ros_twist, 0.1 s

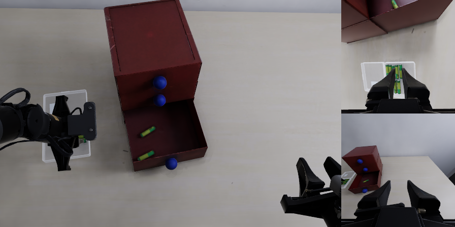R 175 -286 244, 91 8 -41, 8 -100 -2, 41. L 289 174 43, 27 -19 -94, -96 -15 -24, 16. Camera 14 -19 722, 46 -3 -89, 3 -100 5

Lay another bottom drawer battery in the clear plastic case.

right_twist: {linear: {x: 0.000, y: 0.000, z: 0.000}, angular: {x: 0.00, y: 0.00, z: 0.00}}
right_gripper: {position: 0.042}
left_twist: {linear: {x: -0.090, y: -0.234, z: 0.118}, angular: {x: 0.43, y: 0.04, z: -1.16}}
left_gripper: {position: 0.016}
